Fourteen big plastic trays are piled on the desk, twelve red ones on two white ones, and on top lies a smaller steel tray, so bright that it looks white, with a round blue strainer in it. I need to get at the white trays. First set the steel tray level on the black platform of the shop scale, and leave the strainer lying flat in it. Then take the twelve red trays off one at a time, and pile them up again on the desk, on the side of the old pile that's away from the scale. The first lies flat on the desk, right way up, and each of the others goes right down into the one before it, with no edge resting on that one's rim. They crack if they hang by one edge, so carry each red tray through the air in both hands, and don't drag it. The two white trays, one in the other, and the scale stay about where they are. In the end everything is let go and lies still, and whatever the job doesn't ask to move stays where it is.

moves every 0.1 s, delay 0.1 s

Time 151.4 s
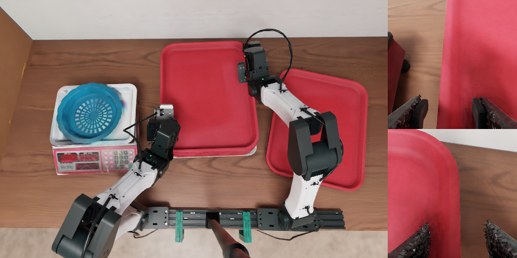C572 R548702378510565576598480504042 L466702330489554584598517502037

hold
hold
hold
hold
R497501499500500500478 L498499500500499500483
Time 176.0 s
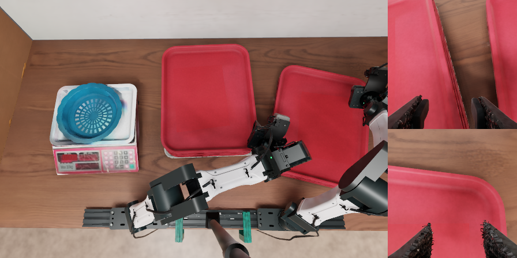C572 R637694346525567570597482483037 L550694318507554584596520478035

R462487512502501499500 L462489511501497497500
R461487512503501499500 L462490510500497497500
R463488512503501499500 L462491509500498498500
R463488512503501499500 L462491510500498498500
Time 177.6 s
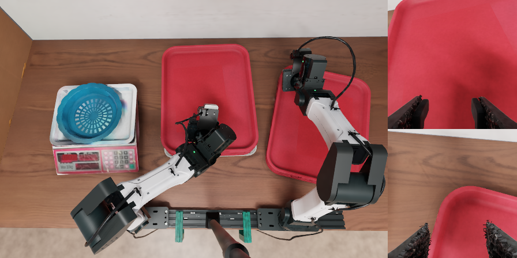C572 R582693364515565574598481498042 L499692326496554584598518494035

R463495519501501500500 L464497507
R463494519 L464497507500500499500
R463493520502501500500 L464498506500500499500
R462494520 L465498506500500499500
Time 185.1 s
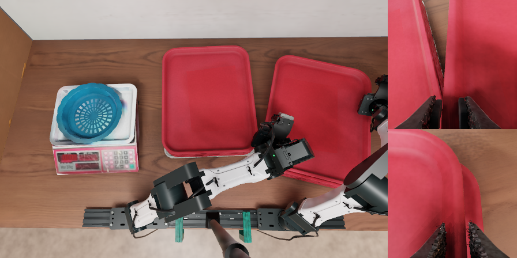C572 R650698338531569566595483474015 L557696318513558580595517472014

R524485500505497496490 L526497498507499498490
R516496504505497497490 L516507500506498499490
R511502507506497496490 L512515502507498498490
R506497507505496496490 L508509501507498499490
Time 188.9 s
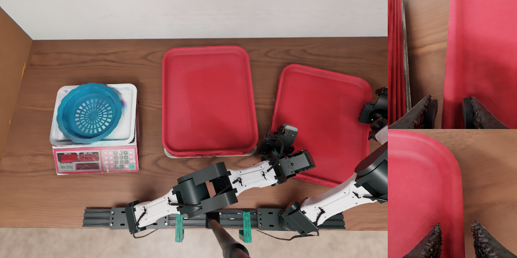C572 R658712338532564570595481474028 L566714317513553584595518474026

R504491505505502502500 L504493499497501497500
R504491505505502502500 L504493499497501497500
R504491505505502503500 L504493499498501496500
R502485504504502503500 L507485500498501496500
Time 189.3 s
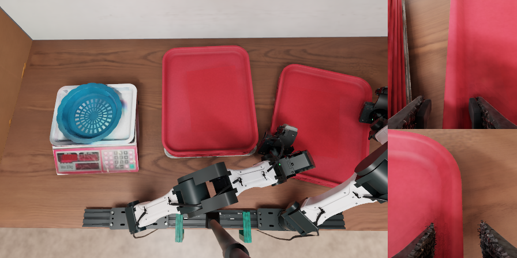C572 R658712338532563571595480475033 L565714317513553584595519474031

R502478503504502502500 L509477501498501496500
R502465502502501501500 L510463502499501496500
R503450503 L509453502500500496500
R502437505504500496505 L505447502501500497505
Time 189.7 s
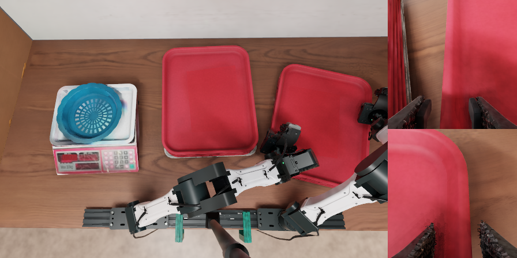C572 R657712337529567568596485475033 L567711317512555583594520472031

R501433507504500494505 L502442502502499495505
R494443509504499495500 L494446503502498494500
R487454511503498495500 L487449504502498493500
R476467514503498495500 L476458505503497493500
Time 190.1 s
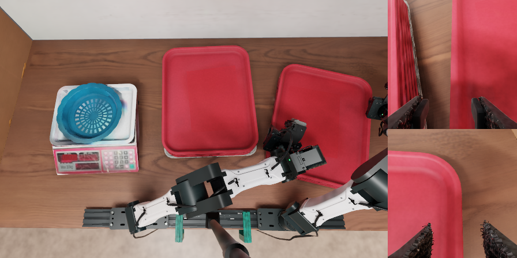C572 R656700337529567568596485475037 L567702317511556582594522472035

R465473519503497495500 L465469505502496495500
R459478518503498496500 L457482507501495497500
R457485514502499498500 L455488509501495498500
R458490513501500499500 L454489509501495498500
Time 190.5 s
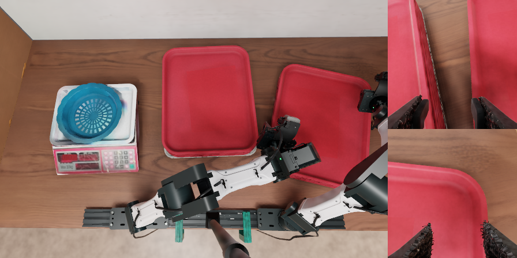C572 R645695343526566571596482480037 L558696318511554583595519475035

R460490513501500499500 L455487508501496498500
R460489513 L455486507501496498500
R460488512503501498500 L455487506501496498500
R460488512503501498500 L456489506501496498500
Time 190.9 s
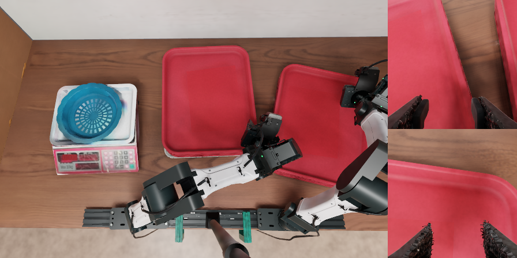C572 R631696348523567571597483485037 L545696320507554584596519479035

R460489511502500498500 L456491506500497498500
R460489512 L456492505500497498500
R460489512502501499500 L456492504500497498500
R461488512503501499500 L457493504500497498500
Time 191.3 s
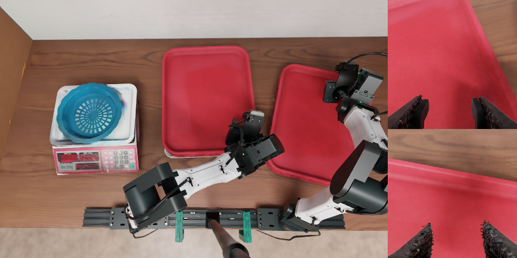C572 R617696353521567572598482489037 L532695322504554584597519483035

R461488511503501499500 L457494504500497498500
R461489511503501499500 L457495504
R461488511503501499500 L457496503500498499500
R461489512503501499500 L456496503500498499500
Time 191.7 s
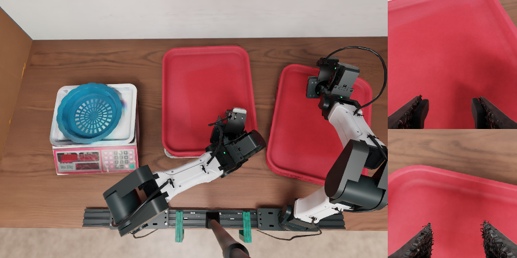C572 R603697358518567572598482493037 L519694324501553585598518487035

R462489512503501499500 L457497502499498499500
R462489514503501499505 L457498502499498499500
R462489516503502499505 L458498502500498499500
R462489518503502499500 L459499502500498499500
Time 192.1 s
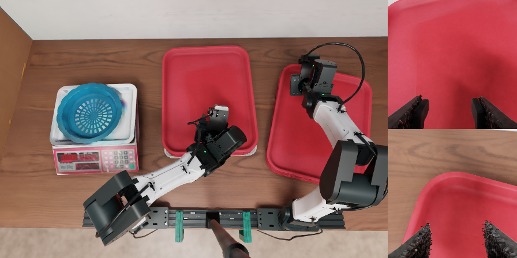C572 R589696361515567573598481496041 L506694326498553585598518491035

R462492519503502499500 L459500501499498500500
R462496518502501499500 L459500501
R463497518 L460500501499499499500
R462496518501501500500 L460501501499499499500
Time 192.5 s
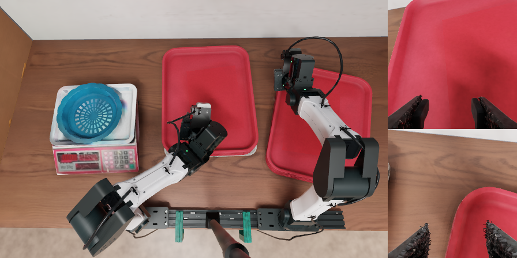C572 R574696367513565574598480500042 L491694328494553584598518496035

R461495518 L460502500499499499500
R461494518502501500500 L461503499499499500500
R461495518502501500500 L462503499
R460496518502501499500 L462503500500500499500
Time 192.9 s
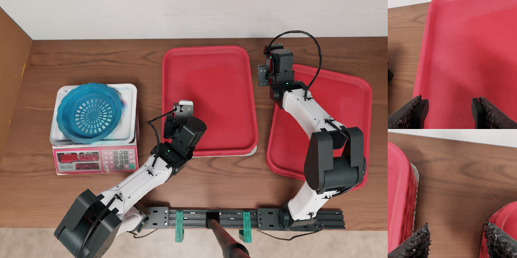C572 R562696371511566574598480503042 L480694330490553584598518500035

R461497518502501499500 L463504499499500499500
R469501514 L472509498
R477505511 L481513497
R488512508502503500500 L490522495
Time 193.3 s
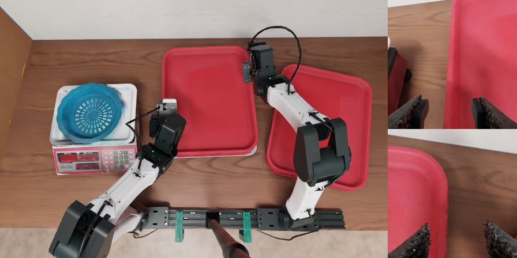C572 R550698376509566575598480506042 L468695332488553584598517503035

R493515507502503500500 L494526494
R496515505502502500500 L496529494
R497518501 L496529493497501501500
R498520498 L496524493
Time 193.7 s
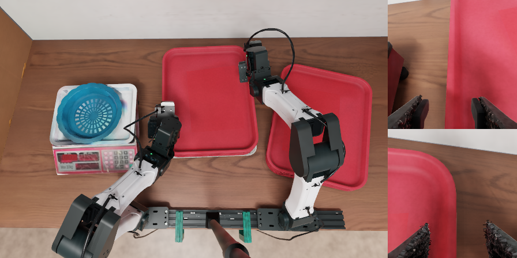C572 R549701378509564577598481504042 L467700332490552585599516502035

R498521496498502498500 L495520493
R498520496498502499500 L495517494
R498517497 L495516494
R497517497 L495516494
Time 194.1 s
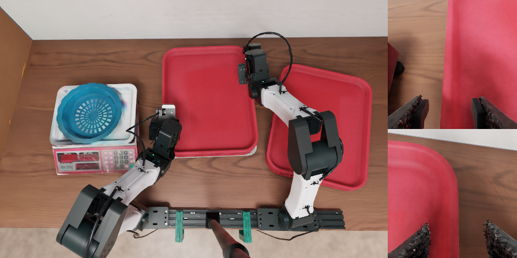C572 R549704378509564577598481504042 L467705332490552585599517501035

R497517497 L495516493
R497516496 L495514493
R497513496 L495511493
R497510496 L495508494
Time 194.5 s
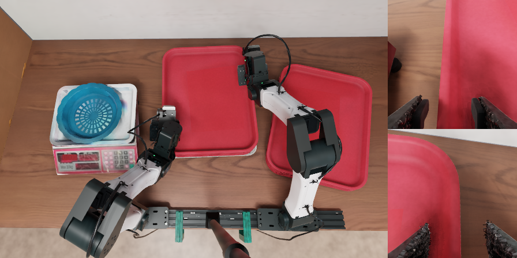C572 R549707378509564576598481504042 L467708332490553584599517501035

R497509497 L495507494
R497509497 L495507494
R497509497 L495507494
R498508496 L496505496
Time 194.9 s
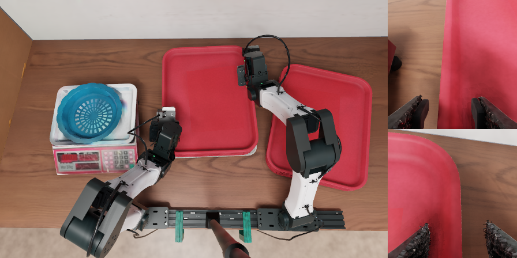C572 R548707378510564576598481504042 L467709331489553584598517501035

R500505498 L499501498
hold
hold
hold
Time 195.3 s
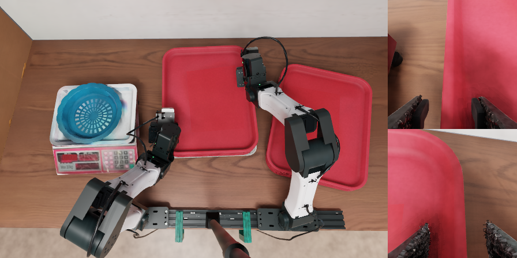C572 R548709378511564576598480503042 L466710331489554583598517501035

hold
hold
hold
hold
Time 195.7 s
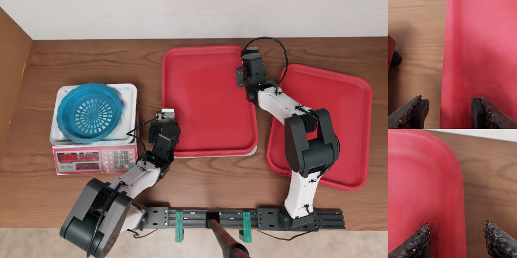C572 R548709378511564576598480503042 L466710330490554583599517501035

hold
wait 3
R500501499499500499478 L499500500500499500484
R500501499500500499478 L498499500500499500484
R500500500500500499470 L498499500500499500472
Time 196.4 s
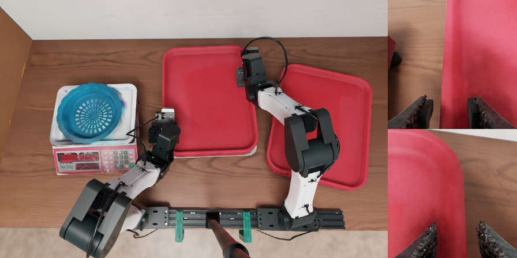C572 R548709378511564576598480503025 L466709330490554584599517501024

R500500500500500500480 L499500500500499500479
R500499500500500500485 L500501500500500500487
R500499500500500500485 L500501500500500500487
R500499500500500500485 L500501500500500500487
R499480506505500501490 L502485505504499498490
R498461513509500502490 L503470511508499497490
R499451508506500501490 L502455507505499498490
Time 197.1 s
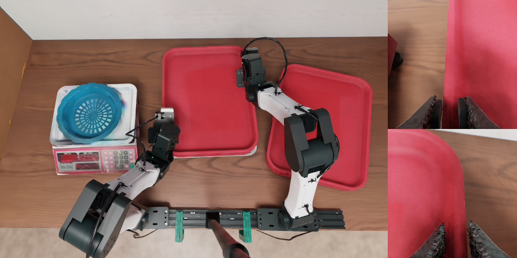C572 R548709378511564576598480503016 L466709330490554584599516501013

R500441504503500500490 L502443505502500500490
R506437502503501499490 L506442505503501500490
R512436503506501498490 L510448507505501500490
R525440502509502498490 L522459508506502500490
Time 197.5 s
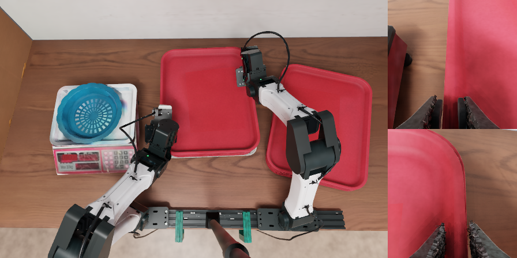C572 R547706375510571570598482504016 L465700328490559580599517500012

R536444500511502498490 L533465508508502499490
R544449496511502498490 L540470507508503499490
R548458492509503498490 L543477506506503499490
R547464492508503498490 L543481505505502500490
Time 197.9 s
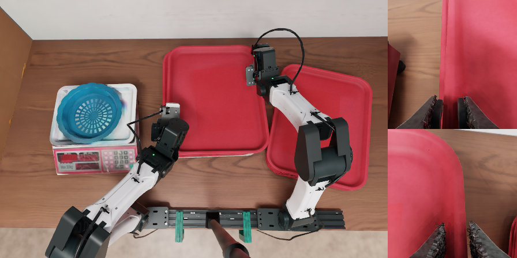C572 R556701372512570570598482501016 L473695327492558581599517497012

R546465492509502498490 L543482504505502500490
R545463492509502498490 L543482504506502500490
R545462492509502498490 L542482503506502499490
R545462493510502498490 L542482503506501499490
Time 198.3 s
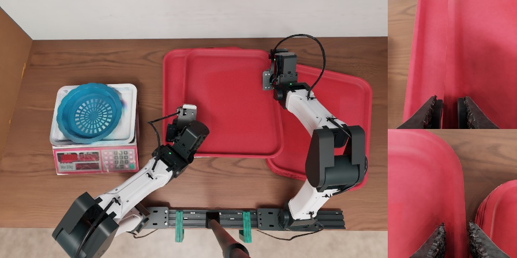C572 R571701367515571569598482497016 L486696326496558581598517493012

R544463492510502498490 L542483503506501499490
R545464492509501498490 L543484503506501499490
R544463492509501497490 L543484502506501499490
R544463492510501497490 L543483502506501499490
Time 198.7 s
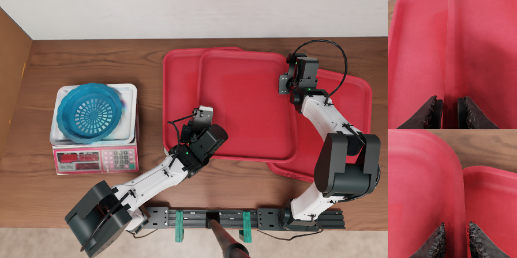C572 R585701362518571568598482493016 L498696324499558582598517489012

R543464492510501497490 L542484501506501500490
R543465492509501497490 L542484501505501499490
R543464492509501497490 L542485501505500499490
R544464491510501497490 L543485501506501499490
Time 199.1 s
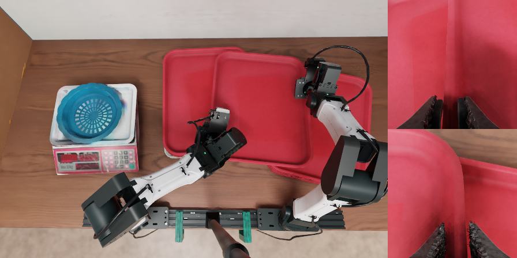C572 R599702358520572567598483490016 L511696323502558582597517485012

R544464491510501496490 L543486500506501499490
R543464491510501496490 L543486500506500499490
R543464491509501496490 L543486500506500499490
R542464491509501495490 L543486500506500499490
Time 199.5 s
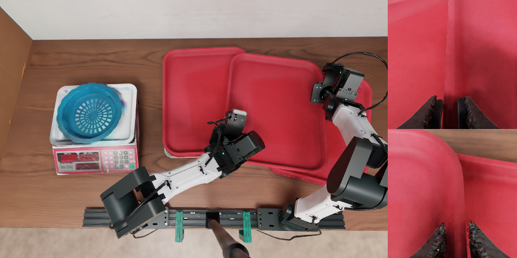C572 R613702352522571566598484486015 L523696321505558581597518481012

R542464492509500495490 L542487500506500498490
R542465492509500495490 L543487500506500498490
R542465493509500495490 L543488500506500499490
R542466495509500496490 L543488500506500499490
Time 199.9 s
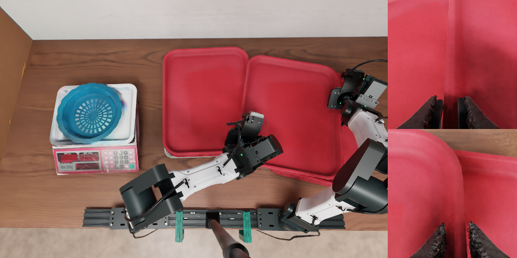C572 R627702346526571566597483480015 L536696319509558581596517477012

R543466497509500496490 L543488501507500499490
R543468498508499496490 L542489501507499499490
R542472497507499496490 L541490500506500499490
R541473496507499496490 L542491499506500499490
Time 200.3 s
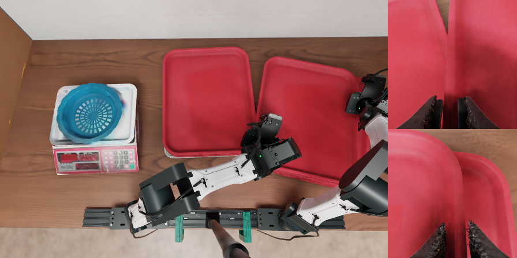C572 R641700341529569566596483476015 L549696318512558581595517474012

R541473496507499496490 L542491499506500499490
R536476498507499496490 L538494499506500499490
R531478500506498496490 L532498500506499499490
R522487502506498496490 L523507501506498499490
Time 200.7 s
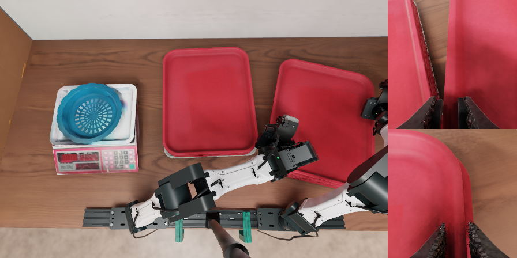C572 R653701336531569565595483473015 L561697317515558580594517470012

R516494504506497496490 L517514502506498499490
R510498506506497496490 L511519503506498499490
R505500505505497497490 L507519502506498500490
R501501502504497498490 L504517500505498501490
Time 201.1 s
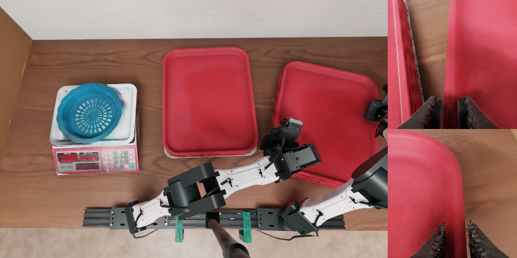C572 R658704337533567567594482472015 L565703317516557581594515471012

R500502501503498499490 L502515499505498502490
R500500501503498499490 L502514499505498502490
R500498502503498499490 L501512500505498502490
R500497502503498499490 L501511501505498502490
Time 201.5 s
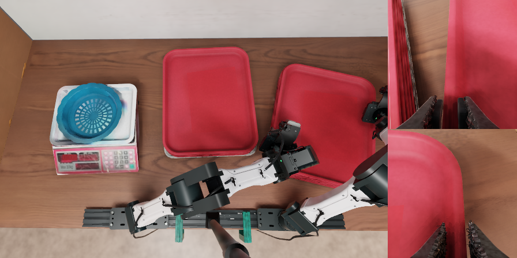C572 R658708336533566567594481472015 L566707317516557581594515471012

R501500501503498499490 L501513501504498502490
R501502501 L500514502504498502490
R500504501 L500515502503498502490
R500503500 L500514501503499503490
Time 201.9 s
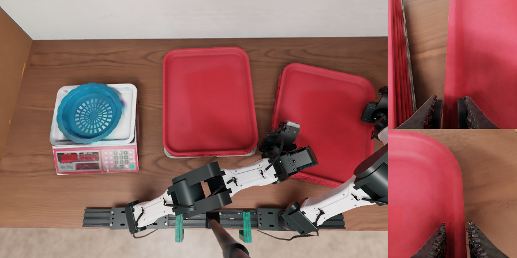C572 R658709337533564569594482472015 L566708317516555582595515472012

L500512501503499503490
L500511500502499502490
L500510500502499503490
L500510500502499503490
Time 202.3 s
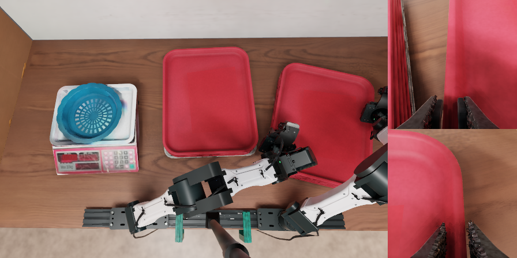C572 R658710338532564570595482473015 L566709317516555582595515472012

L500510500502499502490
L500509501502499502490
L500508500502499502490
R501499498 L500508500502499502490
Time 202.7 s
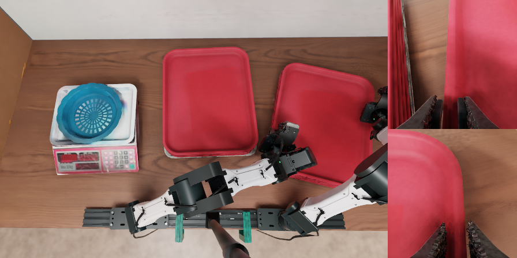C572 R658710338532564570594482472015 L566710317516555582595515472012

L500508500502499502490
R502499499 L501510501502499502490
R503499501 L502512503502499502490
R507492504502500499505 L502511500501500502507
R512485507505501498500 L502508498
R511484507505501498519 L502505497500500502520
R510485507505501498519 L502505498500500502520
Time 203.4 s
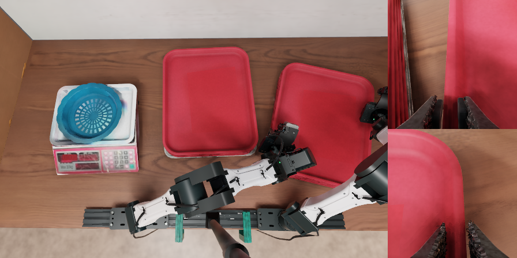C572 R658711338532564570595482473019 L566711318515554583595516472016

R509484508505500498510 L502505498500500502512
R508485507504500498500 L502504498
R508485507504500498500 L502504498
R508485508504500498500 L502504498
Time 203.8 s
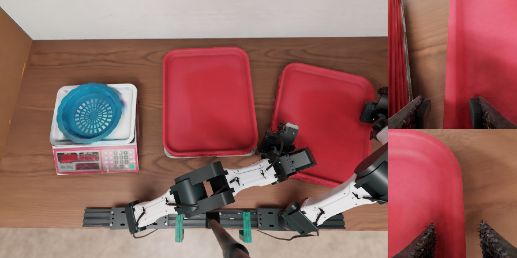C572 R659711338533563570594482472033 L566712317515555582595516472032

R506480506504500498500 L506495500
R502477503503500499500 L508486500
R497469499501500500500 L509468501
R494457497499499500500 L510451501502500497500
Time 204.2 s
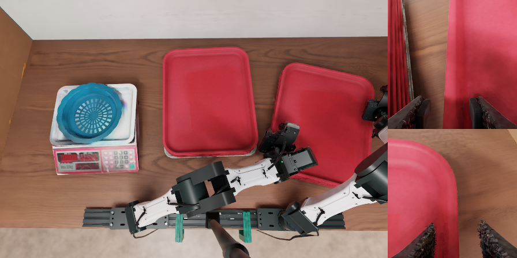C572 R659710338532565569595483473033 L566710318512556582594520472032

R492447500501499498505 L505450501503500496505
R492441505504498494505 L500452501503499495505
R483452508504498494500 L487458501503499495500
R472466511502497495500 L480457504503498493500
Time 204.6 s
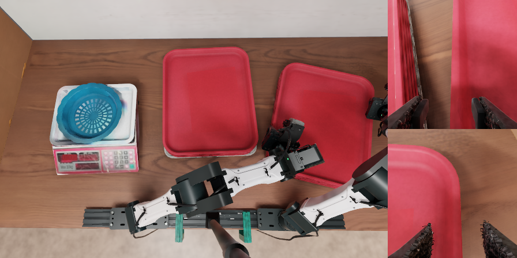C572 R658701337530567568595484473037 L566705318510557582593523473036

R461477514502496497500 L468463505503497493500
R455484512501497498500 L462474506503496495500
R455489509501498499500 L457484509502495498500
R456490509 L455487510501495499500
